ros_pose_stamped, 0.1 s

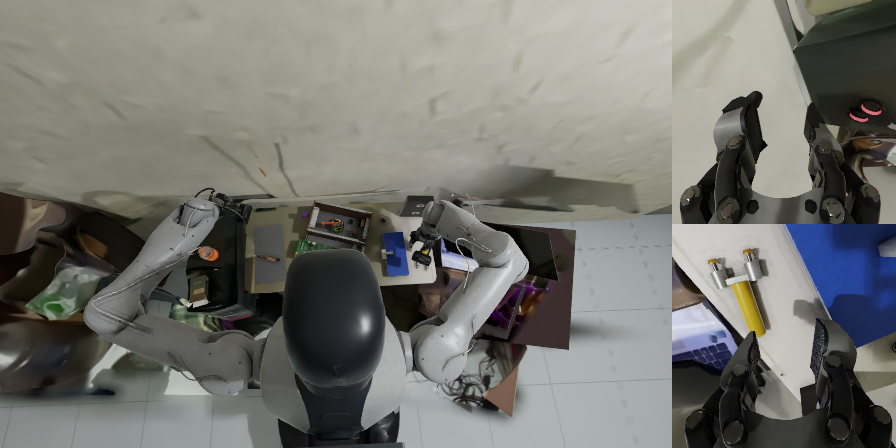R 364 -358 25, -21 9 -97, 45 89 -1, 50. L 511 390 213, 50 0 -87, -81 36 -47, 37. Camera 70 -22 1280, 31 0 -95, -5 -100 -2
right_pose: {position: {x: 0.3644, y: -0.3581, z: 0.0248}, orientation: {x: -0.231, y: -0.966, z: -0.022, w: 0.115}}
right_gripper: {position: 0.0497}
left_pose: {position: {x: 0.5113, y: 0.3901, z: 0.2125}, orientation: {x: -0.548, y: 0.795, z: -0.146, w: 0.214}}
left_gripper: {position: 0.0367}

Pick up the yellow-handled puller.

right_pose: {position: {x: 0.3648, y: -0.3729, z: 0.0210}, orientation: {x: -0.211, y: -0.970, z: -0.019, w: 0.119}}
right_gripper: {position: 0.0492}
left_pose: {position: {x: 0.5111, y: 0.3903, z: 0.2123}, orientation: {x: -0.548, y: 0.795, z: -0.146, w: 0.214}}
left_gripper: {position: 0.0375}
